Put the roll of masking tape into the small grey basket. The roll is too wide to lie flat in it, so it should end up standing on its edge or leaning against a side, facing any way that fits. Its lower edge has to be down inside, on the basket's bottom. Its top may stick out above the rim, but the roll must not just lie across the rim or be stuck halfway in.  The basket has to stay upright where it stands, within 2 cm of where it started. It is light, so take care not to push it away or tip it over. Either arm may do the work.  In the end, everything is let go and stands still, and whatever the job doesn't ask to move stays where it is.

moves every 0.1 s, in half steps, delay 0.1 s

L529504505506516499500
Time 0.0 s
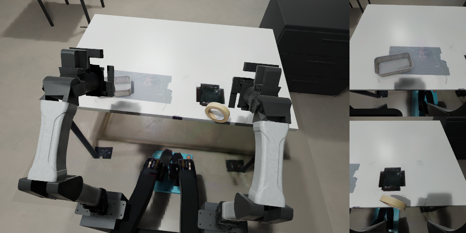C557 R564650362509564576599499490074 L439650372508564576600497492074

L557508511512530499500
L579514513516542497500
L596516516516550497500
L596512520520554494500
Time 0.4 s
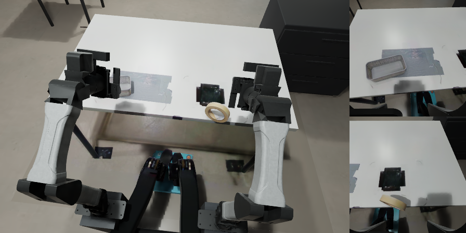C557 R564650362509564576599499490074 L445652373517561577598498480074

L598510521521554492500
L598510517521554492500
L600506517521556490500
L602504515521556488500
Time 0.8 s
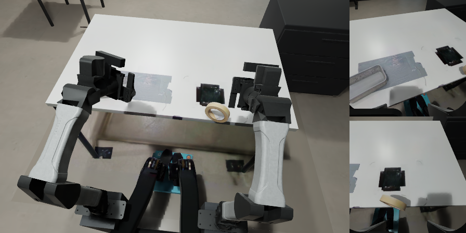C557 R564650362509564576599499490074 L457655376536555575591497459074

L600506515521556488500
L604516517517556488500
L604524517515558487500
L604530519513558487500
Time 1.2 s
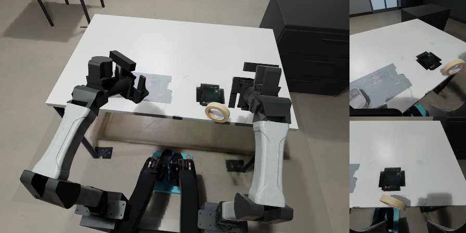C557 R564650362509564576599499490074 L473654378560543567575498434074

L604532515511558487500
L605528511511558485500
L603526507511558483500
L601524505510558481500
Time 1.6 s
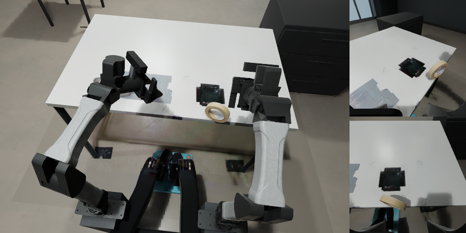C557 R564650362509564576599499490074 L488658382578536551555497417074

L601524505510558481500
L601522505510558481500
L601514503510558479500
L599508501510556477500
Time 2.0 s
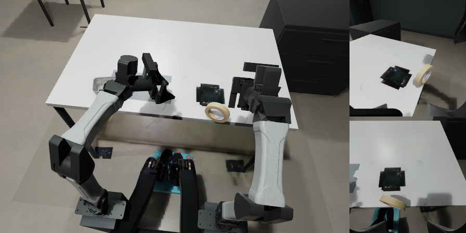C557 R564650362509564576599499490074 L502663384592527529532496405074

L596506499510556477500
L594510498508558477500
L594514498504558478500
L564512492503542484500
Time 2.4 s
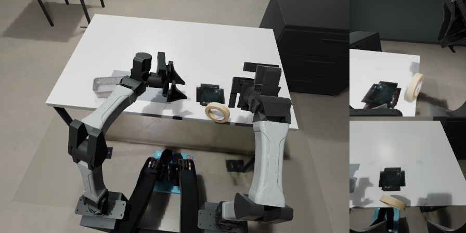C557 R564650362509564576599499490074 L517665386599516505506498400074

L557516489499538486500
L549514486497536488500
L554512493499536486500
L539518490495528492500
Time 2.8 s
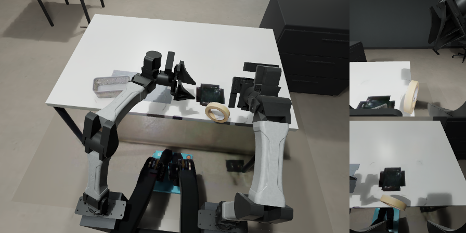C557 R564650362509564576599499490074 L526666387599509488488501401074

L533526489491526495500
L527524490491522495500
L527522492493520495500
L525524490494518497500
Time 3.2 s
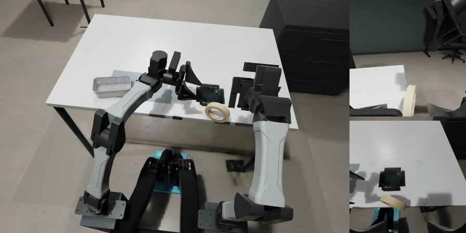C557 R564650362509564576599499490074 L531668387597505477477501403074

L523524492494518497500
L521522492494518497500
L522522494494516497500
L522524494494516499500
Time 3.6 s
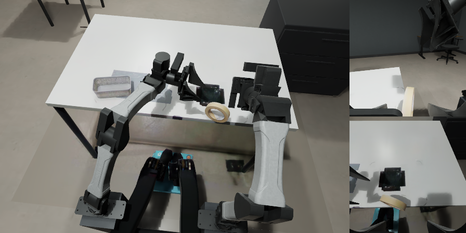C557 R564650362509564576599499490074 L533669386596502470470501404074

L515520493496512500500
L511518493496508500500
L505516493494506503500
L505516493494504503500
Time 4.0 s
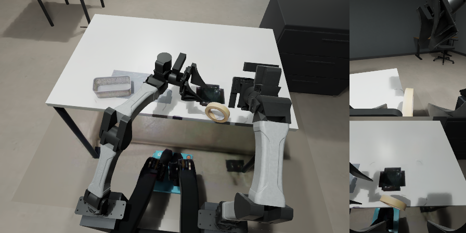C557 R564650362509564576599499490074 L535670386594500467467501406074

L505520493494504503500
L506520495494504503500
L506520495494504503500
L504520498494502503500
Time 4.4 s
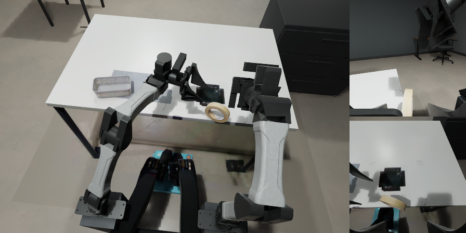C557 R564650362509564576599499490074 L535670386594500466466501406074

L502516500
L500506500
hold
hold
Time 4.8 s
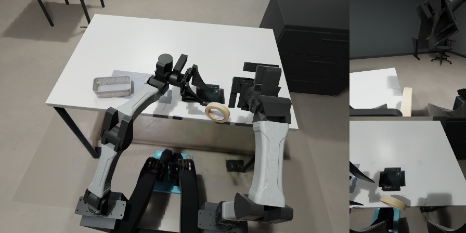C557 R564650362509564576599499490074 L536672385594500465465499406074

hold
hold
hold
hold
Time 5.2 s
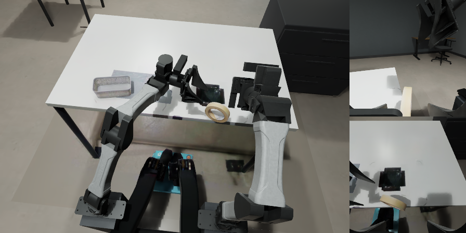C557 R564650362509564576599499490074 L536672385594500465465498406074

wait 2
L518520494
L533538489
L543550486
L537540491
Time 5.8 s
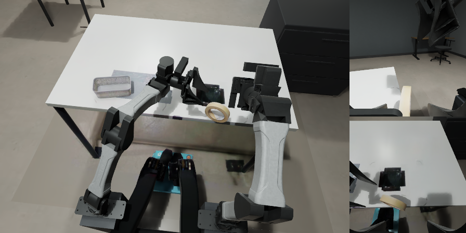C557 R564650362509564576599499490074 L538675384593500464464498407074

L532538499
L525532506
L523530508
L523530506
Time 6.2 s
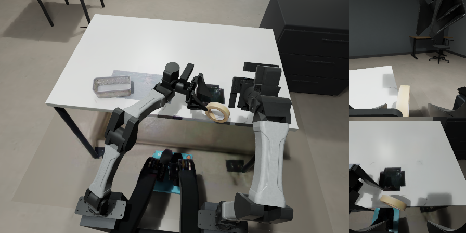C557 R564650362509564576599499490074 L542680381593500463463498407074

L522528504
L520526502
L518526504
L516524505
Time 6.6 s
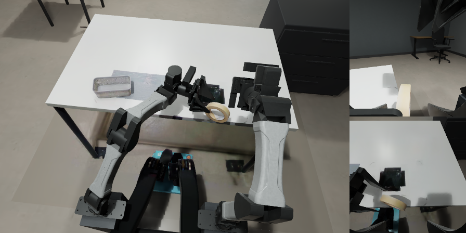C557 R564650362509564576599499490074 L545683381593500463463499407074

L516526505
L512522505
L511518507
L507514507
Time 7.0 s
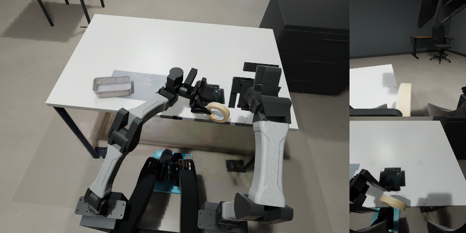C557 R564650362509564576599499490074 L546685380593500463463499407074

L507510507
L507508507
L505510508
L505508506
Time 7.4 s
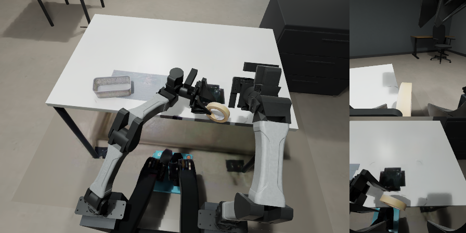C557 R564650362509564576599499490074 L547685380593500463463499407074

L504504504
hold
hold
hold
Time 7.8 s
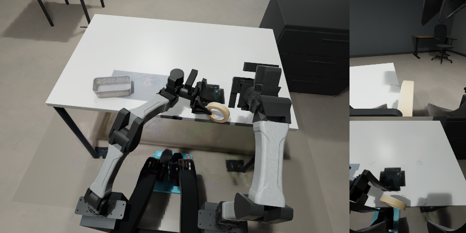C557 R564650362509564576599499490074 L547687381594501465465498406074

hold
hold
hold
L498496500
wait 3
L498496500500502500460
L498496500502502500460
L500498500500502500460
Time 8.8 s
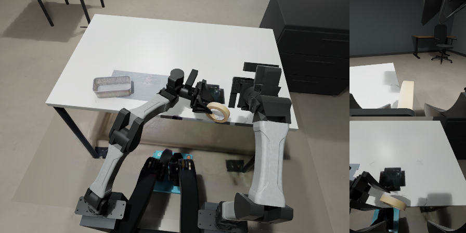C557 R564650362509564576599499490074 L547687381594500465465498406050

L498502500500500500461
L498504500498500500478
L498504500498500500480
L498504500498500500480
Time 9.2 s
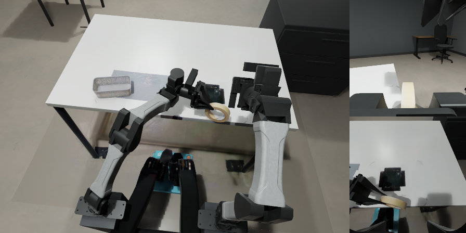C557 R564650362509564576599499490074 L548686381594500465465499406021

L498504500500500500480
L492466527500492502490
L485426552500484502490
L456400568502474502490
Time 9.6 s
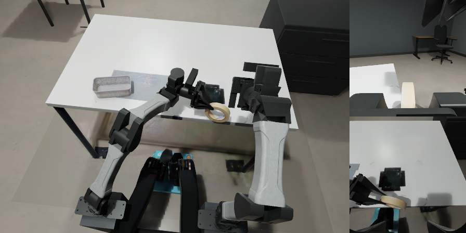C557 R564650362509564576599499490074 L548685382594501465465497406021

L423388577504464502490
L403412565502464504490
L402416547502468504490
L408416526508474501490
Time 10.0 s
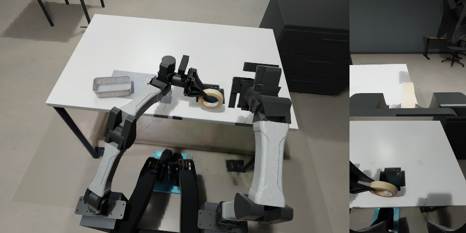C557 R564650362509564576599499490074 L537676395598503480480495402021

L436426508510482499490
L438434502510484499490
L432442502510484499490
L416444507508482499490
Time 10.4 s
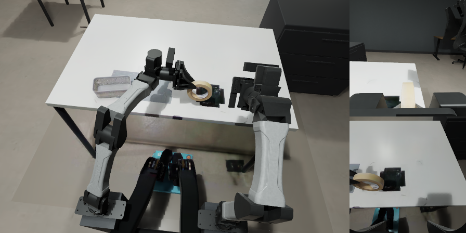C557 R564650362509564576599499490074 L526671399599504490490494401021

L426442509510484499490
L423438511512484499490
L422440503512486499490
L416444500512484499490
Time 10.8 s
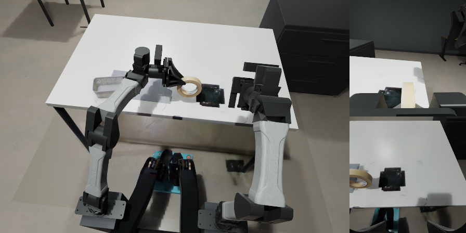C557 R564650362509564576599499490074 L514669403600505499500493400021

L435448492512490499490
L429448494512490499490
L423448495512488501490
L413452492510488501490
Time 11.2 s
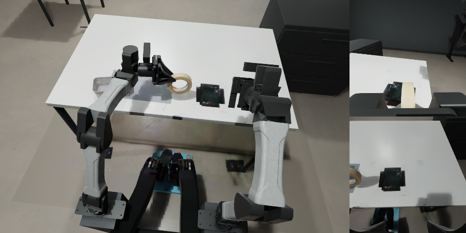C557 R564650362509564576599499490074 L503668406600506507508494400021

L429452488510492501490
L429452488512492499490
L428456486512492501490
L419458487510492501490
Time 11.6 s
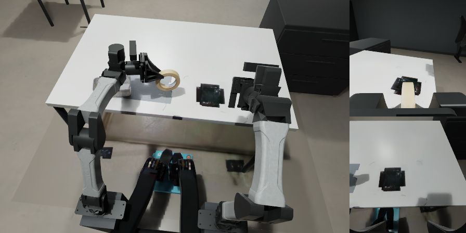C557 R564650362509564576599499490074 L490667408599507516516494402021

L438454483512494501490
L430454486510492501490
L428456484510492501490
L418458485510492501490
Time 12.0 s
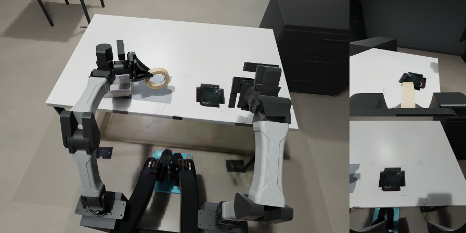C557 R564650362509564576599499490074 L479667411597507522522494403021

L440458481510496501490
L434460484510494501490
L432458484510494501490
L422456485512492501490
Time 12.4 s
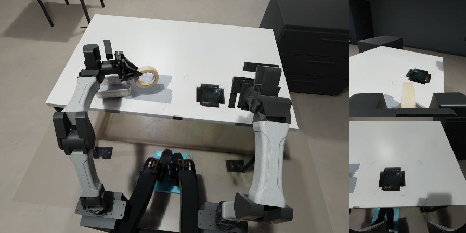C557 R564650362509564576599499490074 L465667412595508529530493405021

L442452483512496503490
L436452486514494503490
L435450488514494503490
L425458491512492503490
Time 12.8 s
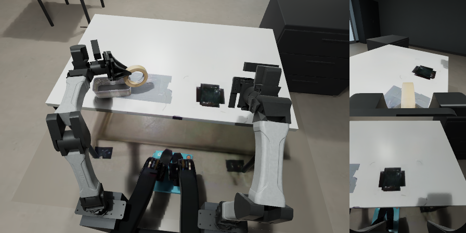C557 R564650362509564576599499490074 L453667413593509536536493407021

L445462489510496503490
L437468494510494503490
L434482498506494501490
L428494500504494500490
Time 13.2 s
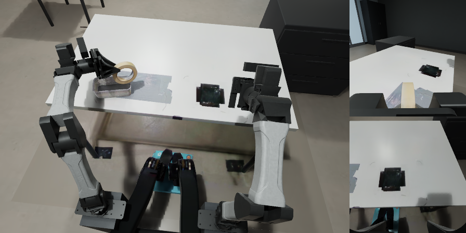C557 R564650362509564576599499490074 L441663414590509542542498409021

L444498499502496500490
L447496497502494500490
L459488496
L465482495506498501490
